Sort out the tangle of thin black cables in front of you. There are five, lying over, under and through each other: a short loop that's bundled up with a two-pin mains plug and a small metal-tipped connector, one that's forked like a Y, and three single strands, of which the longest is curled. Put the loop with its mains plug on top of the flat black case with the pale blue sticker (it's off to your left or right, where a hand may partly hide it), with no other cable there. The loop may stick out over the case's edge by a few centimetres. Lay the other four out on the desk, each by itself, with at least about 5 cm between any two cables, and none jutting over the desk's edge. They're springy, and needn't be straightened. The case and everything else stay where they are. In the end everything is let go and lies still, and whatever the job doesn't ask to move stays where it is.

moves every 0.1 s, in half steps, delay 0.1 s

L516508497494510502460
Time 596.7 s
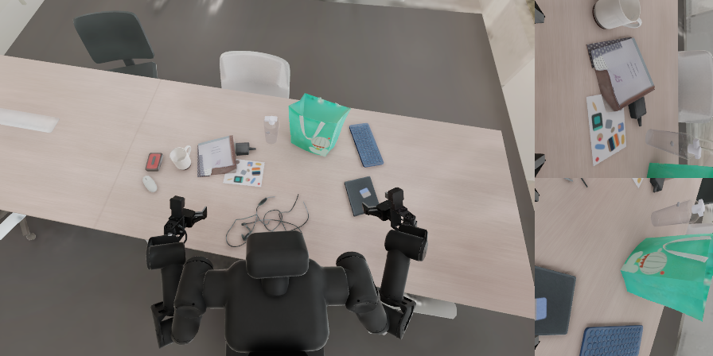C565 R611781359466559574591500542107e600766244 L422782352519558579597499477107e424770234

L532516497490522504460
L558528493484538509460
L574536491478546511460
L582542488477552515468
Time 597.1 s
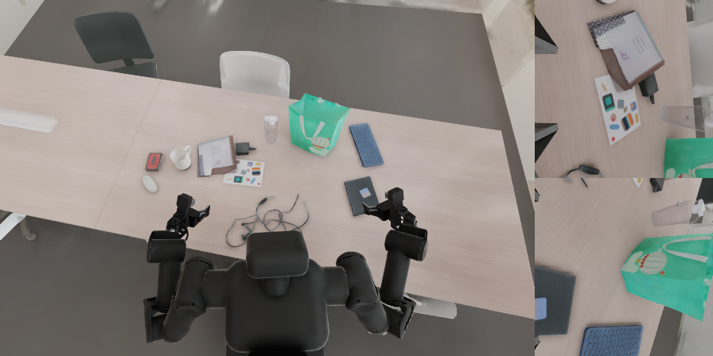C565 R611781359466559574591500542107e600766244 L433787351533568566589500455054e412765239

L584542490481556519480
L586544488481558521493
L585544486483558523500
L586542488487556525500
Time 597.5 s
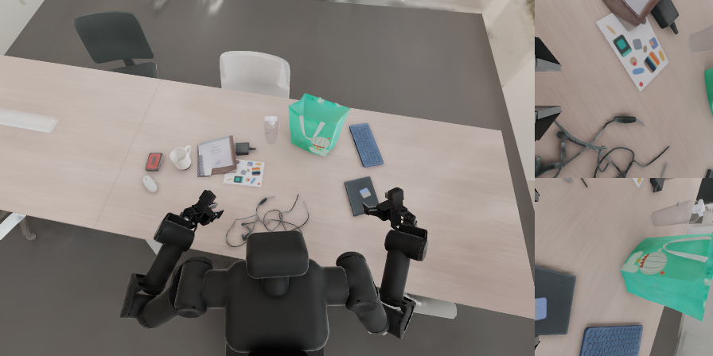C565 R611781359466559574591500542107e600766244 L448795349543579543568503427034e398757252

L588544488489556527500
L594550488493546522500
L596554490497536518500
L584546488496520508500
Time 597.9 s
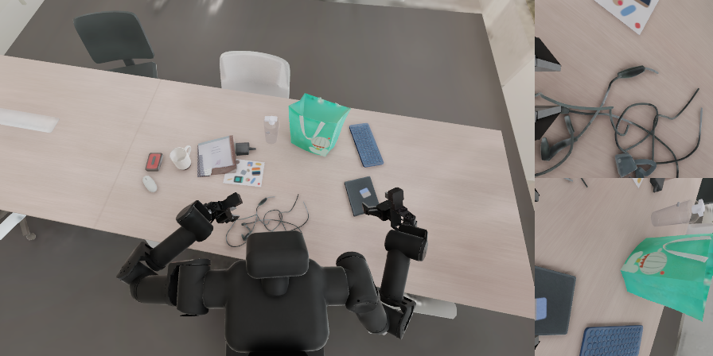C565 R611781359466559574591500542107e600766244 L466805347540589523538507408034e393752273

L564538491498508502500
L530520497
L510506498
hold
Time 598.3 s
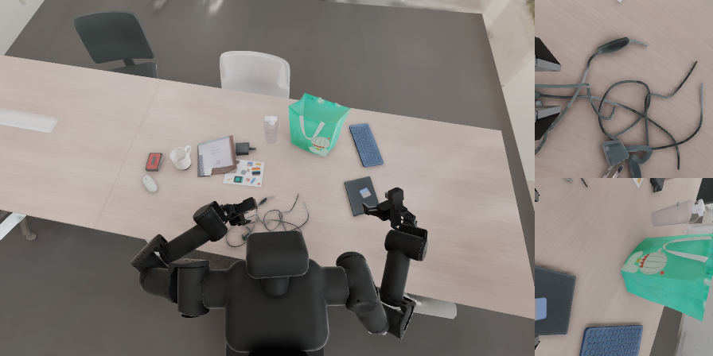C565 R611781359466559574591500542107e600766244 L476811345540590519532506405034e399757280

hold
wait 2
L500516500
L500530502
L498542498
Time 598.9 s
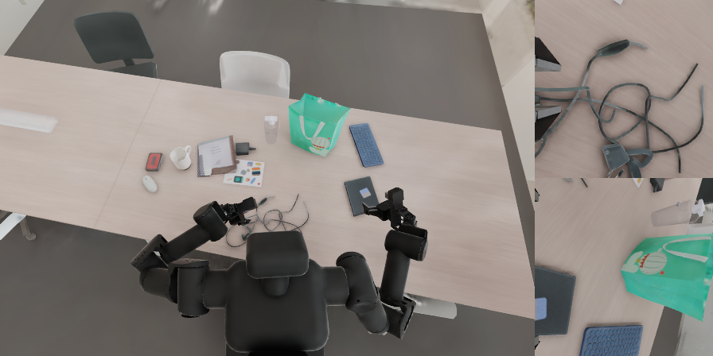C565 R611781359466559574591500542107e600766244 L476812346540590520532507406034e399757280

L498548500
L498540498
L500530496
L500518498500500500466
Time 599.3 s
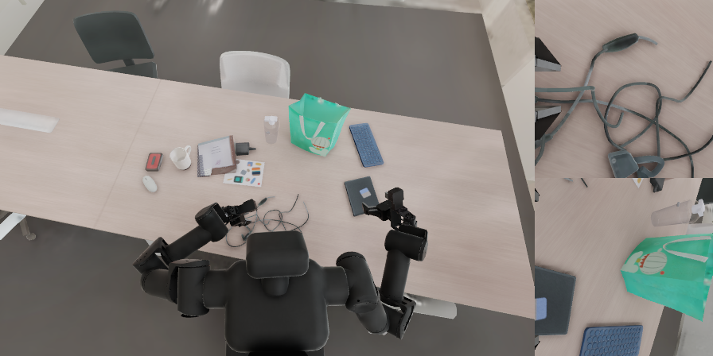C565 R611781359466559574591500542107e600766244 L476820347540590520532507405034e400758278

L502510498500500500466
L502504498500500500479
hold
hold
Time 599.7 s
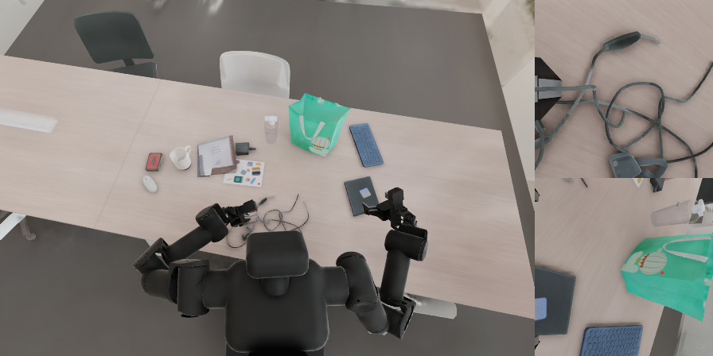C565 R611781359466559574591500542107e600766244 L476822347540590520532507406004e400759278

hold
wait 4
L498478500500504500496
L494456498500508500496
L488420505500512500496
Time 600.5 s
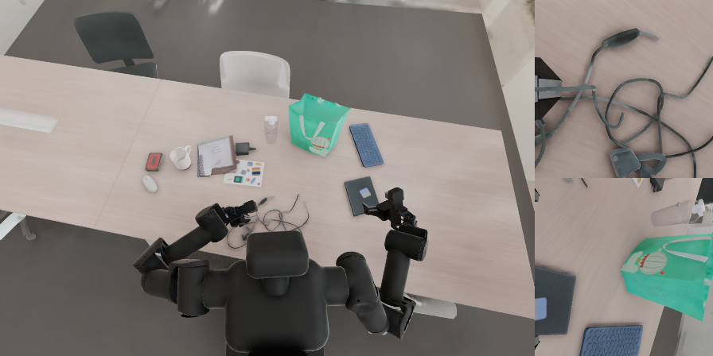C565 R611781359466559574591500542107e600766244 L476820345540590518530506405004e399757279

L486396507502516500497
L485378513504518500497
L484372507504520500497
L484376511506518500497
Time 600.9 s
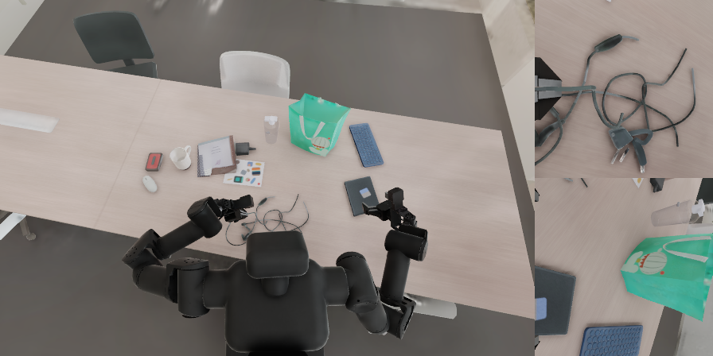C565 R611781359466559574591500542107e600766244 L474800345543590512518504402004e394749284

L484386511504516502496
L488412509504512502497
L490432508504508500497
L494466504
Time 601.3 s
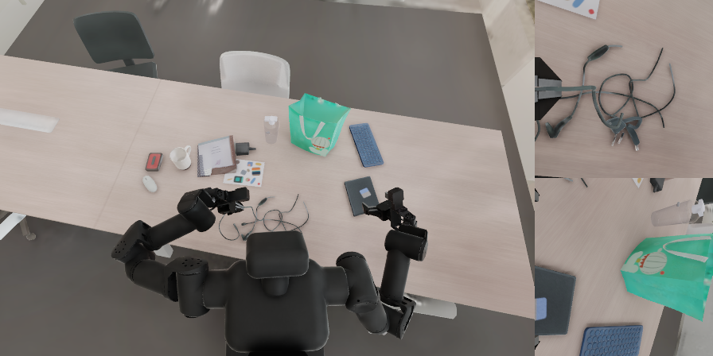C565 R611781359466559574591500542107e600766244 L471780345543590508507505400004e390740289

L496486506
L498496502
hold
hold
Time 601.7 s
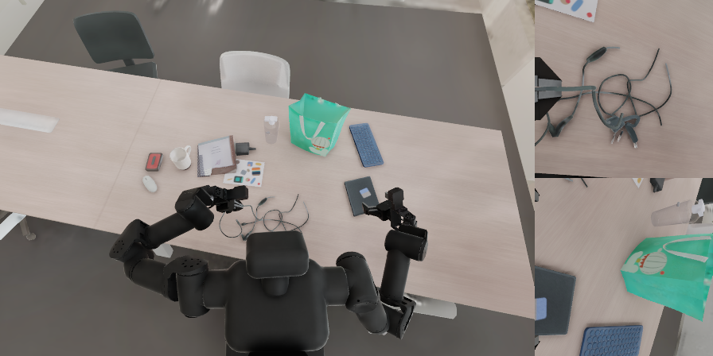C565 R611781359466559574591500542107e600766244 L471777346544590508506506400004e389738290

hold
hold
hold
hold
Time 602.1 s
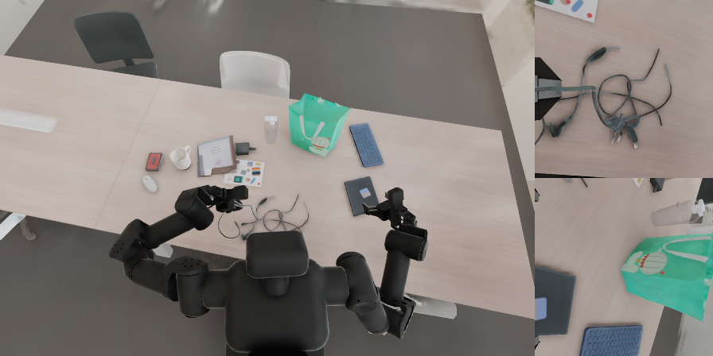C565 R611781359466559574591500542107e600766244 L471777346544590508506506400004e389738290

hold
hold
hold
hold
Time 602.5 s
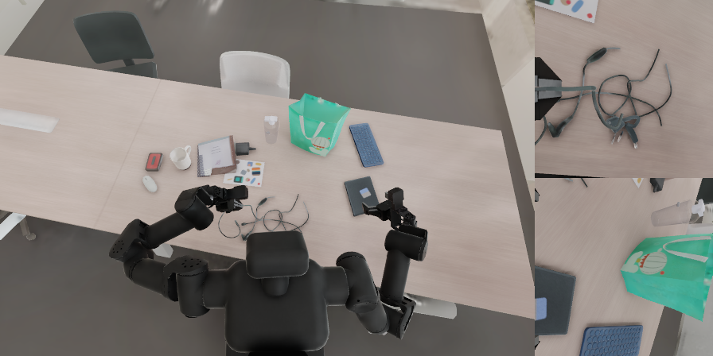C565 R611781359466559574591500542107e600766244 L471777346544590508507506400004e389738289

hold
L478498507
L455496516
L417498532
L394496539
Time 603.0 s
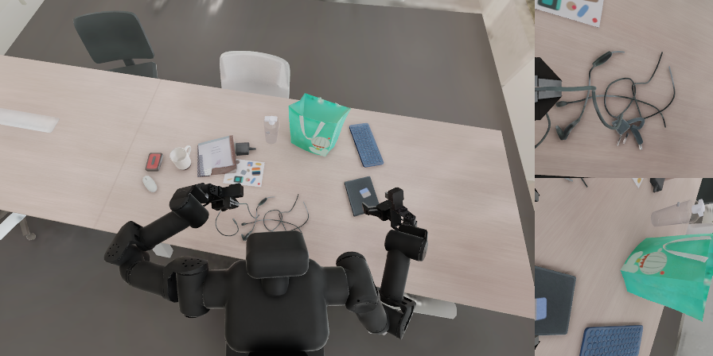C565 R611781359466559574591500542107e600766244 L465776348544589508505506400004e386735286

L374496546
L370496548
L366496548
L366496548
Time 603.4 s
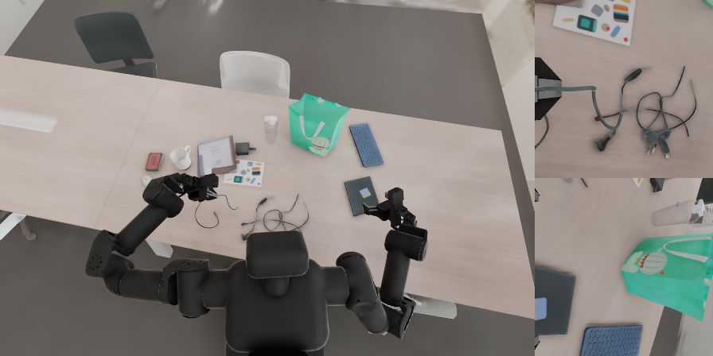C565 R611781359466559574591500542107e600766244 L441774357544589508505507400004e380725278

L368498548
L368502548
L376526548
L386550547
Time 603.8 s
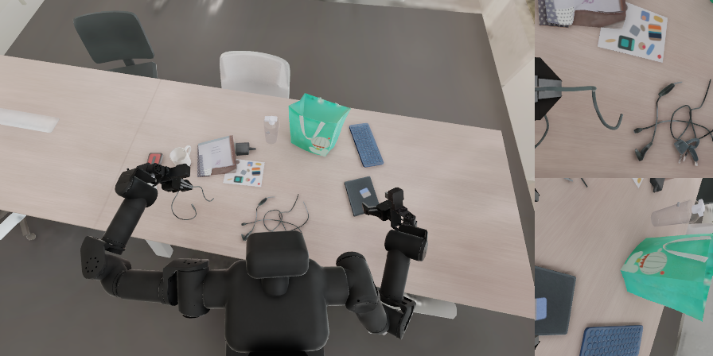C565 R611781359466559574591500542107e600766244 L410775368543590508505507400004e380726279

L415590534
L441616525
L470634511
L486638505
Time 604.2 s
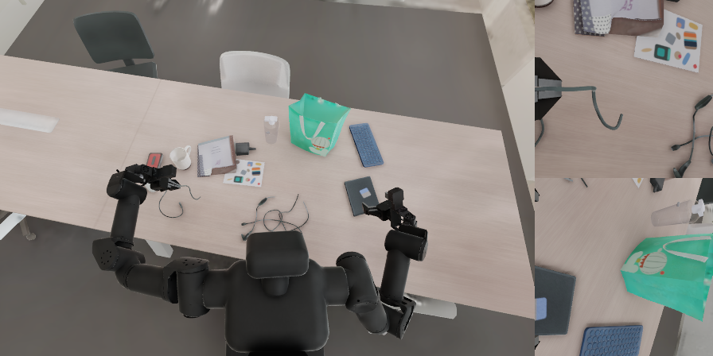C565 R611781359466559574591500542107e600766244 L397793373543590509506507400004e386735285

L494630500
L496618500
L498584502
L500558502
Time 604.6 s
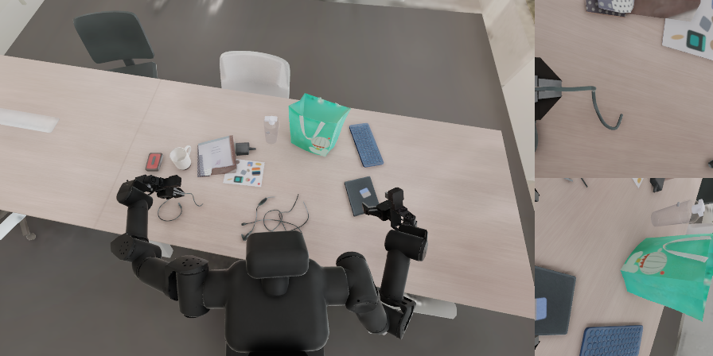C565 R611781359466559574591500542107e600766244 L395817374543590508506506400004e394743293

L498528504500500500530
L502512502500500500530
L502504502500500500523
L502504500500500500507
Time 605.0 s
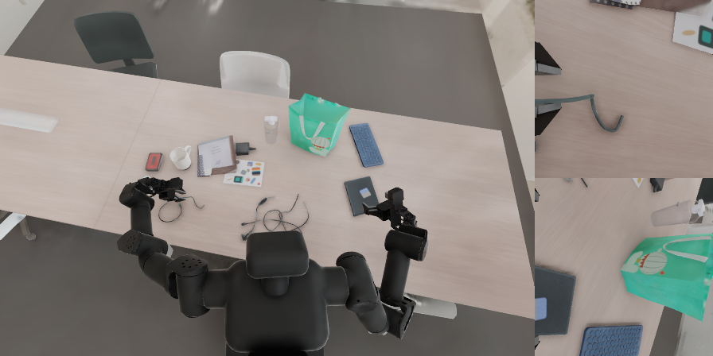C565 R611781359466559574591500542107e600766244 L395822374544590509507506400029e398745297

L504502500
L504502500
L502504498
hold
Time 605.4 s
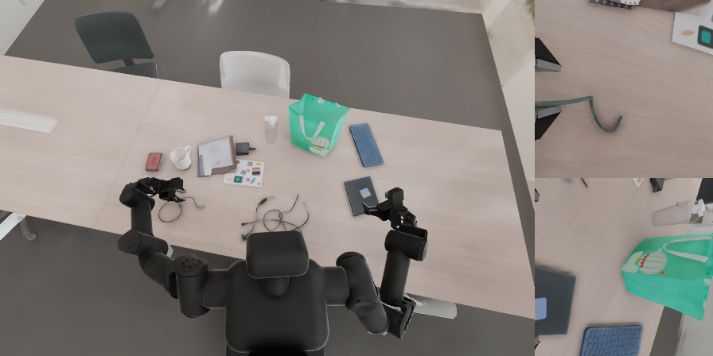C565 R611781359466559574591500542107e600766244 L395822374544590509507507400033e398745297

hold
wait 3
R482508499496492498460 L500476500
R462516500492484496460 L502450500
R436526499486470491460 L516426499500516504500
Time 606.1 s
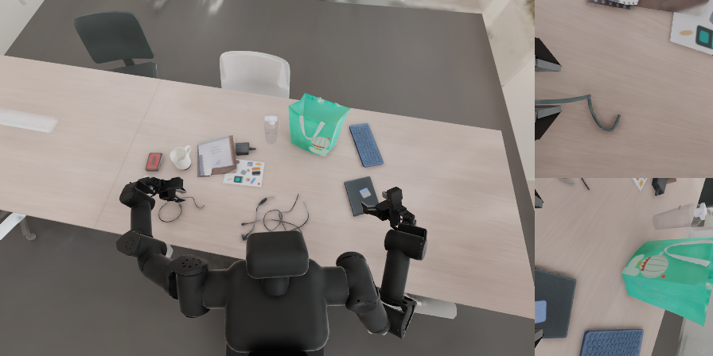C565 R608782359464560571589500545090e602765244 L395820374544590508507506400033e396745296

R416534496481462489460 L536418496500532508500
R404540496481458487460 L560442497503550512500
R398542495481454485472 L570466497503560514500
R398540497483452481488 L580486498503564514500
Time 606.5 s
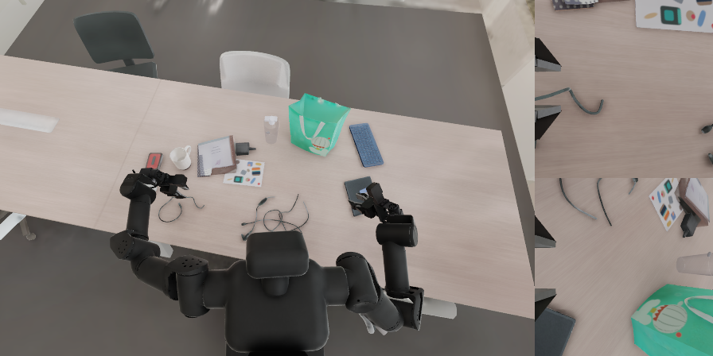C565 R591789359453571552574500567034e610760249 L403807372538592497479505402033e393742294

R400542498483454481500 L580492500505566514500
R400542496485454481500 L580494498507566512500
R400540498487454479500 L580494498507564512500e522488539
R400540498489454476500 L578494499509564512500e520484539
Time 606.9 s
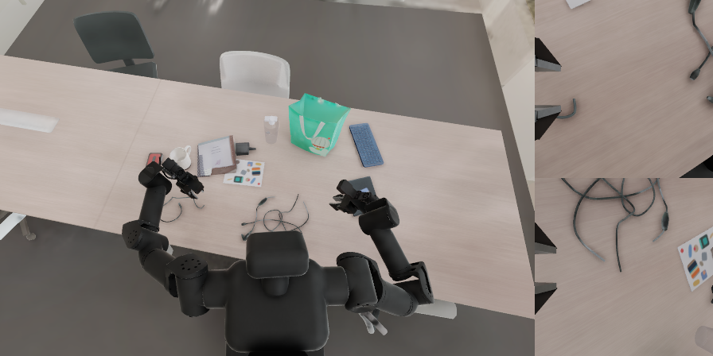C565 R568799358452584524545500589028e619754267 L422807371522596484432504427033e400742303

R400538500491454476500 L578492499511566512500
R400536500493454476500 L580494496512564509500
R400536502497454476500 L580494496512564509500
R396542501499456478500 L574494499512560507500e528484537
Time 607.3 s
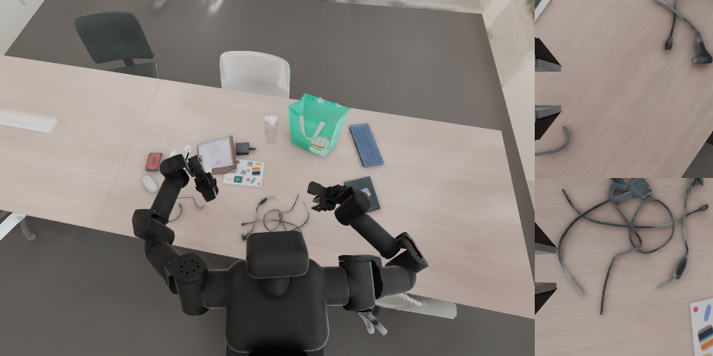C565 R551806357461592507518500598028e617752285 L435806370509598484408502461033e404741309

R394548501499458478500 L572494501512558505500e526478537
R400556500499470484500 L550494500510544506500
R406562500500478490500 L542494500508532502500
R430556499500488494500 L518496501504516502500
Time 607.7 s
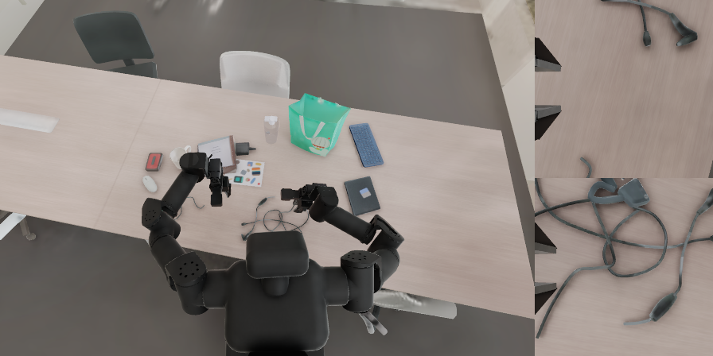C565 R531817358473596498493500600028e604756301 L448806369501600490400500496033e409739315

R450544500 L508496502
R478524501 Le494484504
R492508500 Le492484504
L494496504
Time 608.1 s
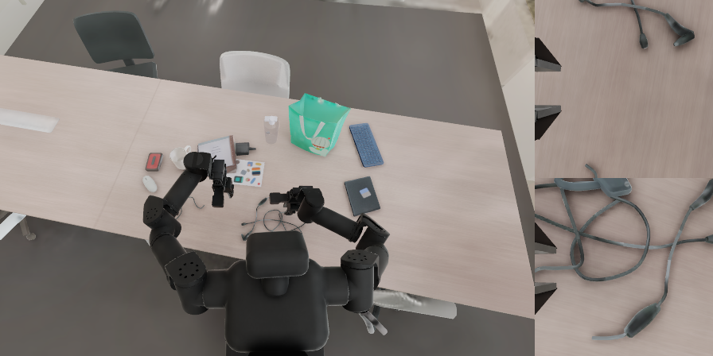C565 R522824357474597497489500599028e596760304 L450806369500600491400500500033e410738316

hold
hold
hold
hold
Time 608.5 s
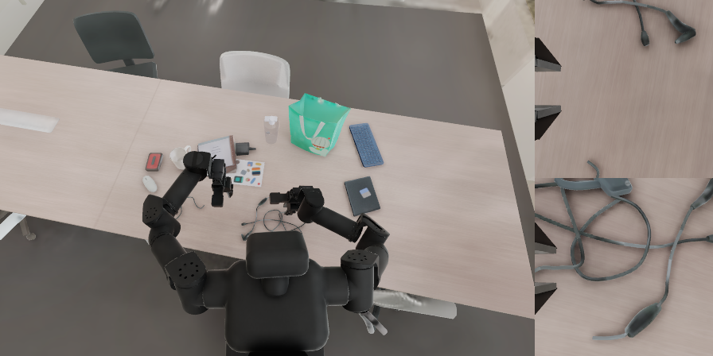C565 R522824357475597497489500599028e596760304 L450805369500600491400500500033e410737316

hold
hold
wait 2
R502520498
R502542498
